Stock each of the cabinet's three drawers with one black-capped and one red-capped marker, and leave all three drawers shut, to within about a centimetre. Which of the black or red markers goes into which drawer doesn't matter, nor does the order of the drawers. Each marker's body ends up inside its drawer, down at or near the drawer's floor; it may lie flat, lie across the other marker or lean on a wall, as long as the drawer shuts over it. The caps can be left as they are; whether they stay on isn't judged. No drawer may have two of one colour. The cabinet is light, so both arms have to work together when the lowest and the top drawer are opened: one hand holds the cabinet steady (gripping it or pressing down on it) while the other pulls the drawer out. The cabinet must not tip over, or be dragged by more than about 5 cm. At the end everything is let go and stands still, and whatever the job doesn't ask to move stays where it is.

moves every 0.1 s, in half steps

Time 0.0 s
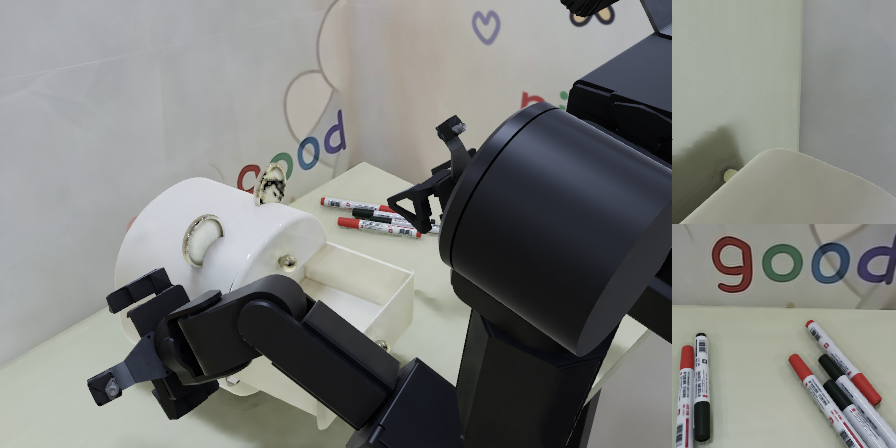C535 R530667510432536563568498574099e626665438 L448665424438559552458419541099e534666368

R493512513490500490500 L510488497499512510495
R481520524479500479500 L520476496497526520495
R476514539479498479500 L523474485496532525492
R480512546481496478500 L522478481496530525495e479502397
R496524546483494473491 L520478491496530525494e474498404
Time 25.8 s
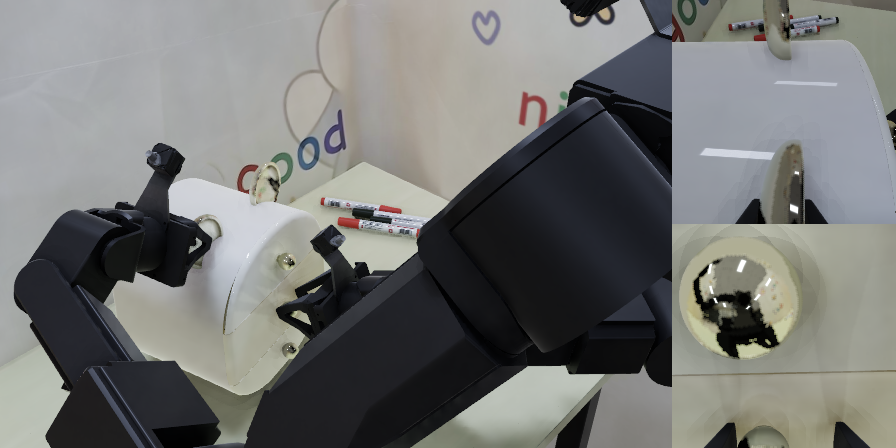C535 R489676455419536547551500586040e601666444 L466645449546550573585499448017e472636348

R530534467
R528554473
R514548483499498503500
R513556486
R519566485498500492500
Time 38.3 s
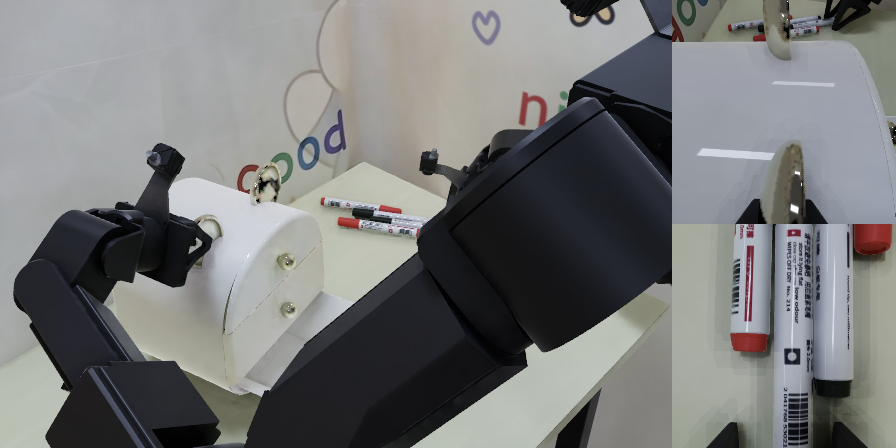C535 R547703533453588511523501597039e620655472 L466645449546550573585499447017e472636348

R503506501501500497470
R505506502501500497470
R503506498501498497484
R506506499500498496495
R506506499500500496495
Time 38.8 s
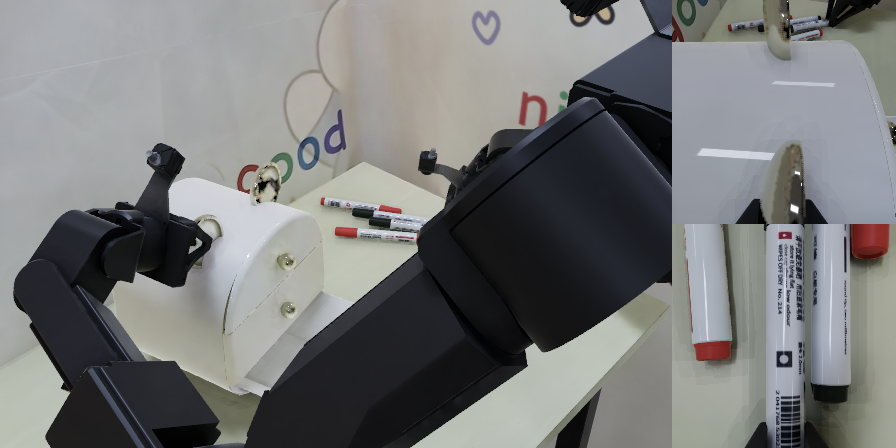C535 R546703533453588511523500597014e620655472 L466645449546550573585499447017e472636348

R504506500499500498495
R506488499
R506470499
R499434503502500503490
R495404507506500510490
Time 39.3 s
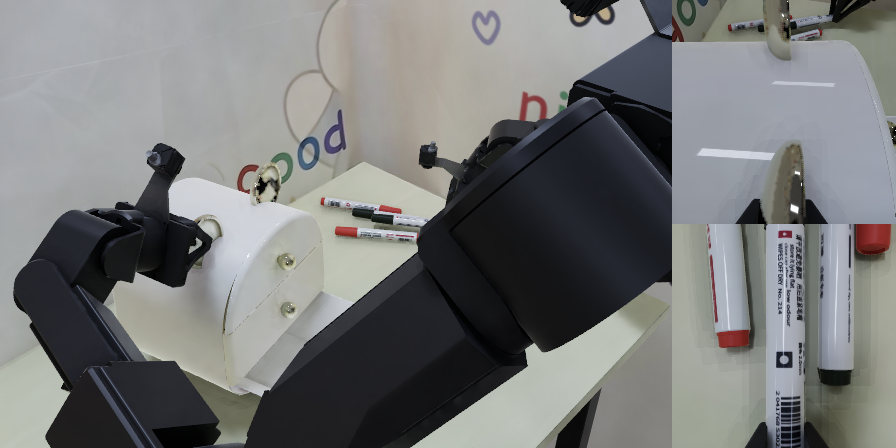C535 R547698532455589508523503597014e620655472 L466645449546550573585499447017e472636348

R495392512511502515504
R498394508509502516500
R500434504507500512500
R500470504506500506500
R505492502503502501490
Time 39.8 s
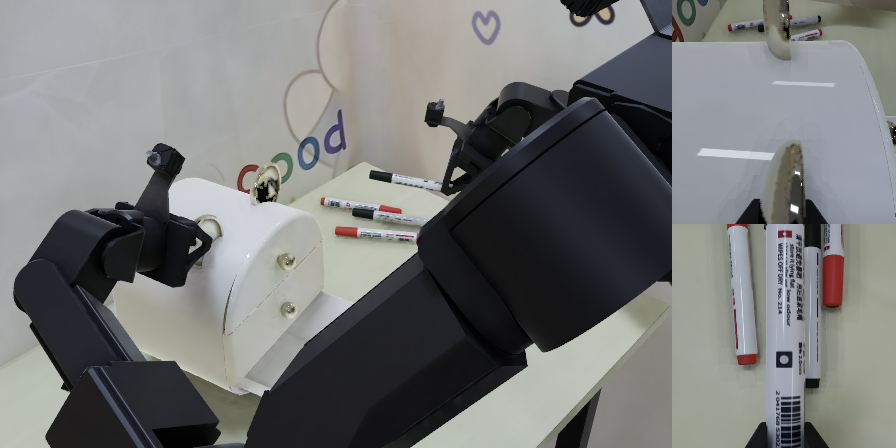C535 R546683533449585511523501597014e620655472 L466645449546550573585499447017e472636348

R505494502
R505494502503502501504
R504494500
R503494501
R500496500501500502490e508498502
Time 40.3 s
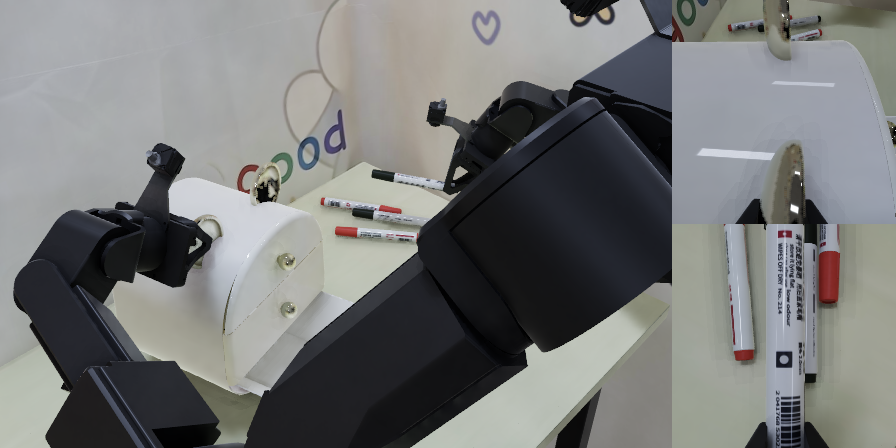C535 R547682534449585512523500597014e621655471 L466645449546550573585499447017e472636348

hold
R501500497500498500504
hold
hold
hold
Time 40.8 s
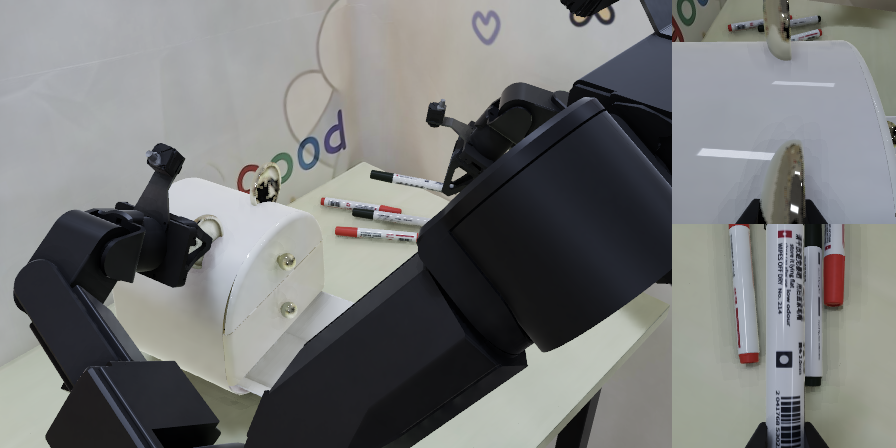C535 R546683533448585511523501597014e621655471 L466645449546550573585499447017e472636348

R502498503500500500490
R502498503
R502498503502500499504
hold
hold
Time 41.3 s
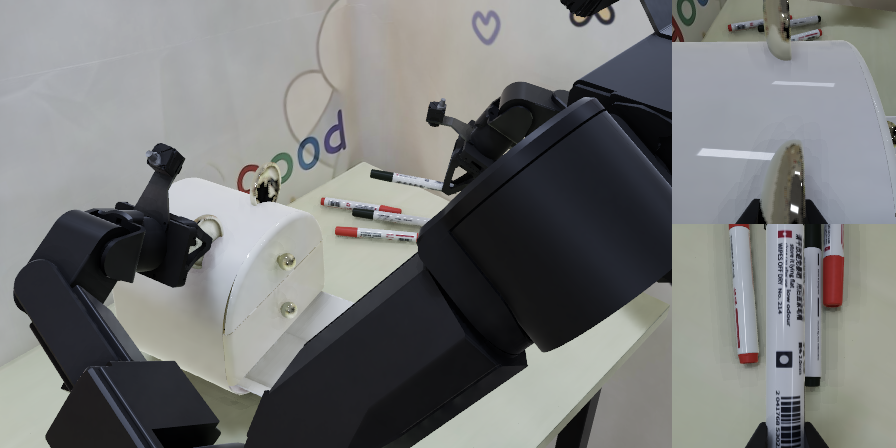C535 R546682533448585511523501597014e622655471 L466645449546550573585499447017e472636348

hold
R501500502500500500490
R498494471501494502490
R497488442499486503504
R495492446499488503500
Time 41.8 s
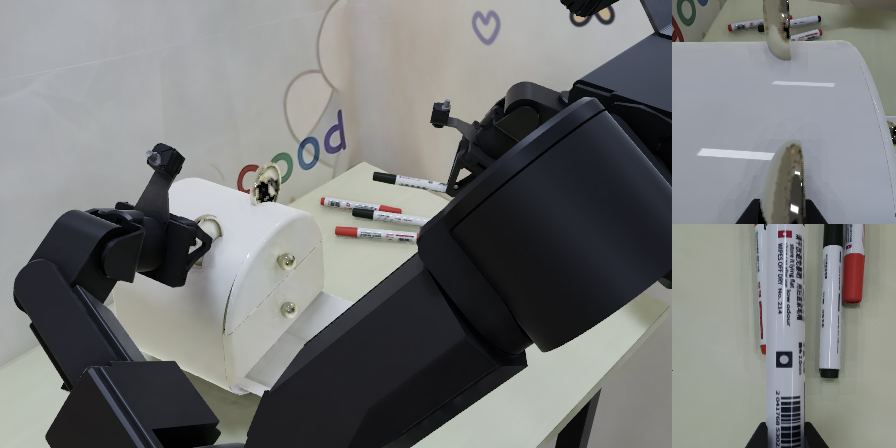C535 R547681528447585509519501598014e624656469 L466645449546550573585499447017e472636348

R490492446501488502500e527502487
R484488431500484504500e532500487
R492490415501478502500
R501492453501488502490
R494486456502488503504
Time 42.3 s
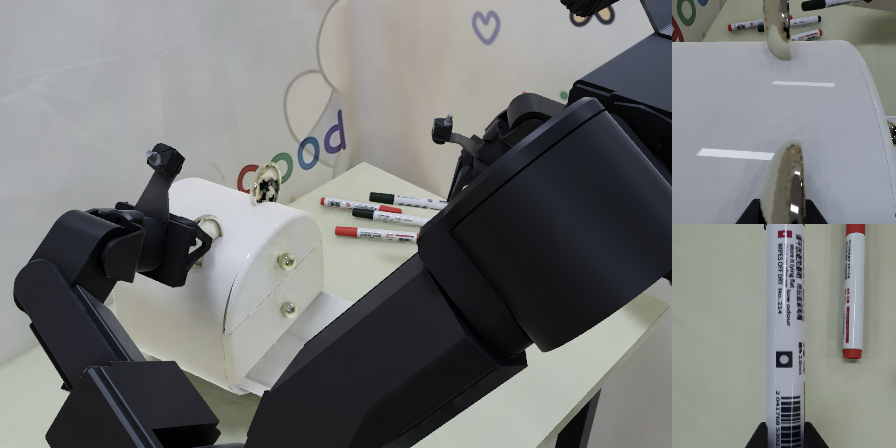C535 R545678514445583503507501600014e630656465 L466645449546550573585499447017e472636348

R492484440499486503500e533490502
R492486420500480504500e544486501
R502496446503484498490
R492490452501488502490
R483486436501484502504e516490507
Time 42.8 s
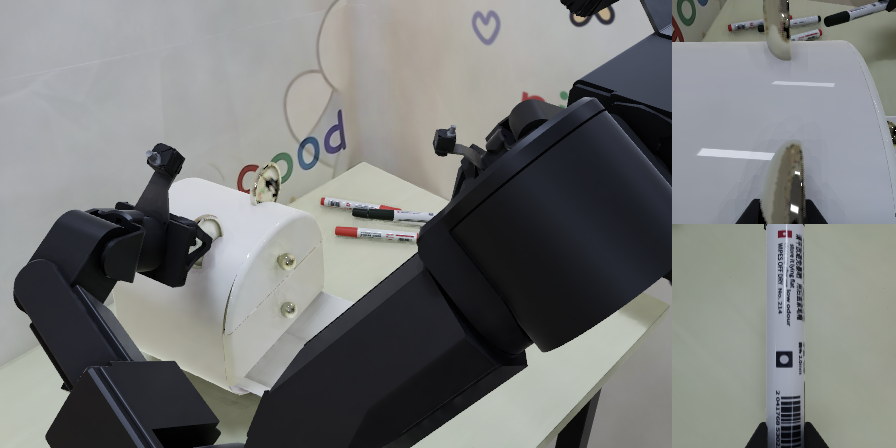C535 R544676500443582497495501600014e636655465 L466645449546550573585499447017e472636348

R480486419499478503500e520488512
R495494446502482499500
R486496455502486499500
R477496442503482496490e494494517
R467492424501478497490e489492525
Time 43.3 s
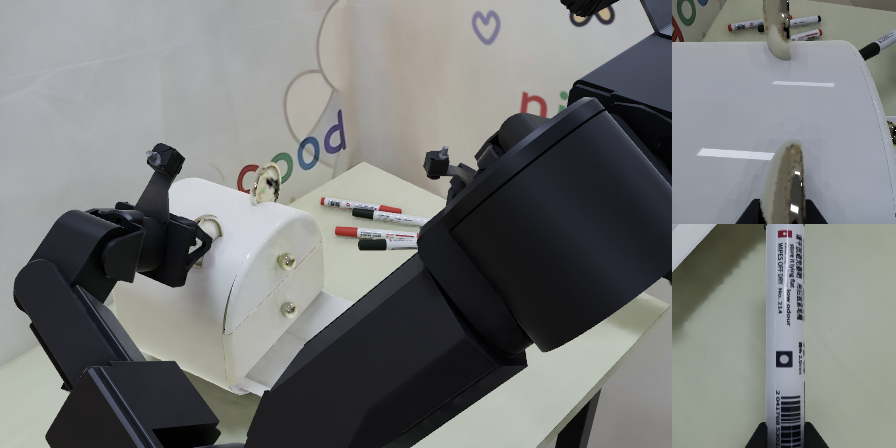C535 R540675484447584487479501598014e637653468 L466645449546550573585499447017e472636348

R478490453504484500504
R470488466504486500500
R460496456506482494500e462494535
R445494439504476495490e448492543
R462494457503482498490
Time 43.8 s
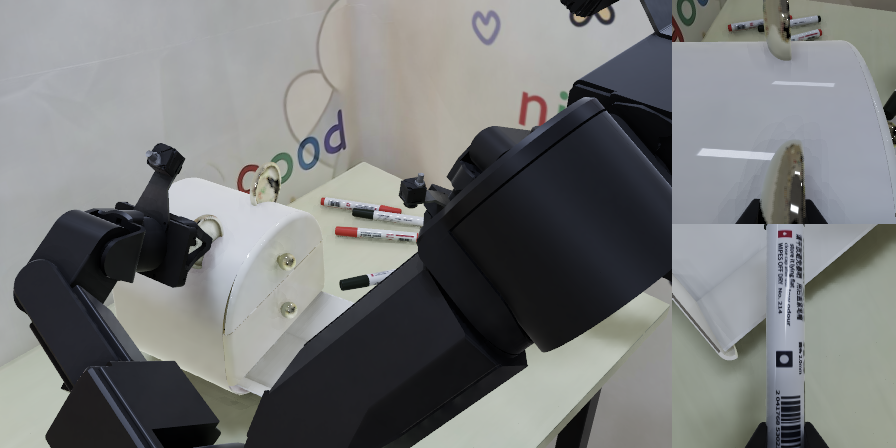C535 R533675471453586482464500593014e630651474 L466645449546550573585499447017e472636348

R463500470504486495504
R450506459506482490500e434492534
R427504447504478491500e410488543
R452504467503484494490
R456510470501488493490
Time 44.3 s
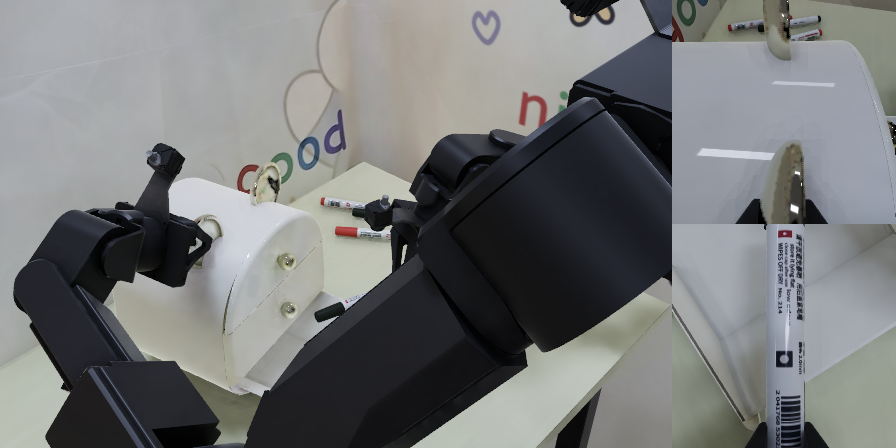C535 R524676464462591481451498587014e617649481 L466645449546550573585499447017e472636348

R450518459502484487504e424488524
R430514448503480489500e398480531
R435524461509486488500
R446544468509496483490
R468552475503500485490e442492503
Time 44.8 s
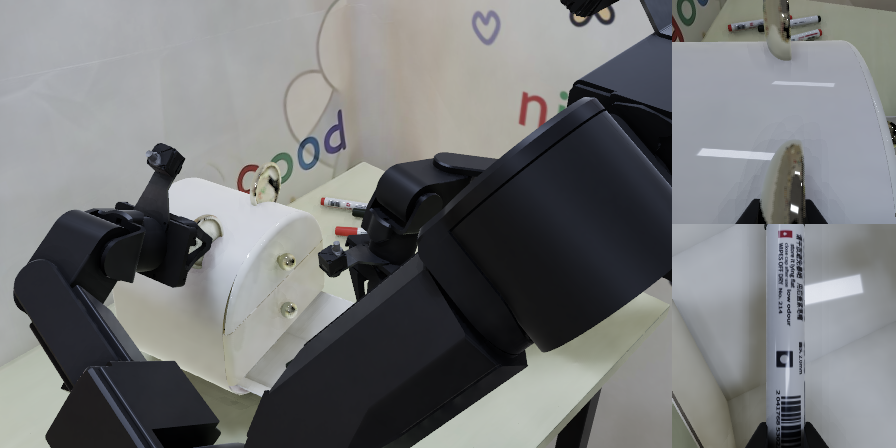C535 R513684454475595482443500582014e601648484 L466645449546550573585499447017e472636348

R478544489502502492504e463482516
R491532512506502494500
R498532517504504495500
R499526510
R499522507e492482518
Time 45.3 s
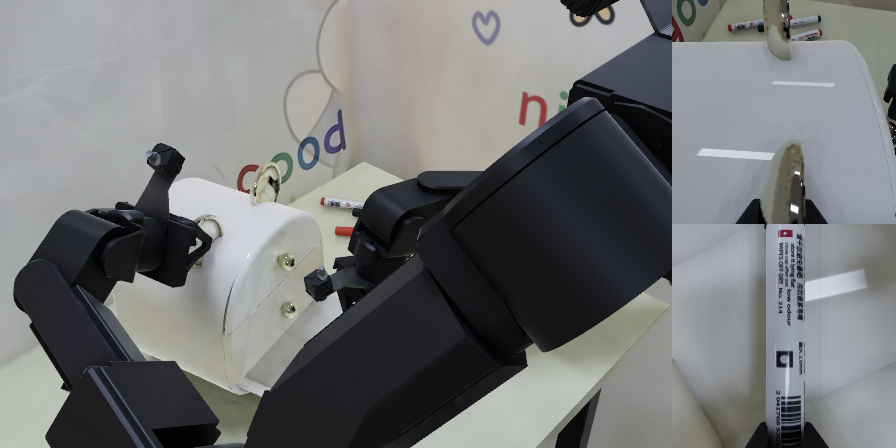C535 R510690453476596483444500583014e596646485 L466645449546550573585499447017e472636348

R501516506501500497514e490482519
R504512507504498495512
R497504504501500497509
R497504502
R497504502
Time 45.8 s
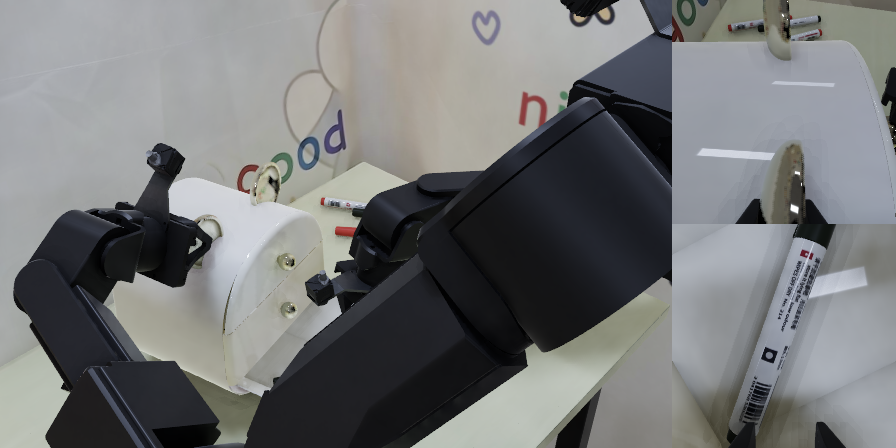C535 R511691453477596484444500583025e597644487 L466645449546550573585499447017e472636348

R497504502
R496484500493506508500
R498466501489512517500
R504450500489516525500
R517448497489518525500
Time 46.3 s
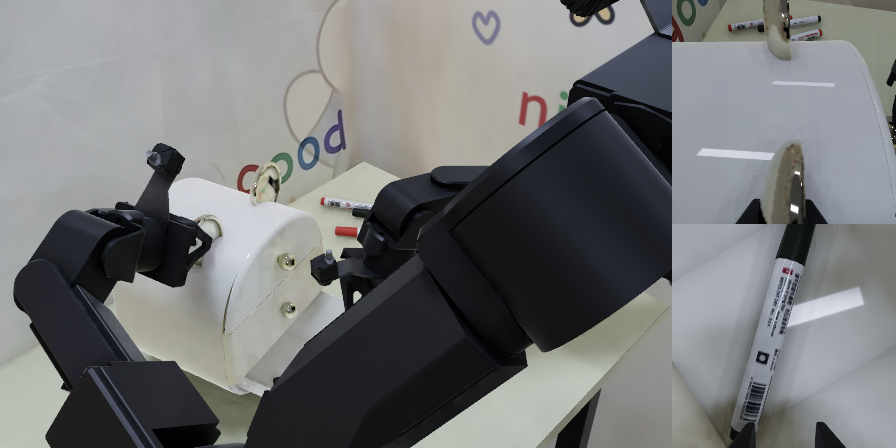C535 R510686454466592480451500587025e602645487 L466645449546550573585499447017e472636348

R523442487488518523500e560506496
R525436484490520524500e560508492
R528432480492520523500
R531434474492520523500
R519456480494510515500
